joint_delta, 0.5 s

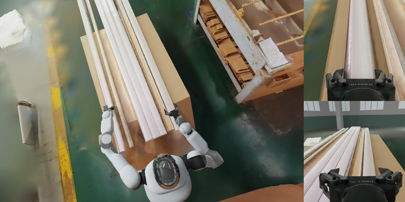R joints -75 55 20 126 39 -35 18, 535 -209 243, 94 17 -31, 18 -98 0, 102. L joints -4 -60 84 -31 -115 20 -5, 796 382 8, 65 5 -76, 7 -100 0, 78. Camera -1 15 1750, 38 -5 -92, -28 -96 -6

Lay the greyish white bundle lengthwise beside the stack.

L500499500501498501498524
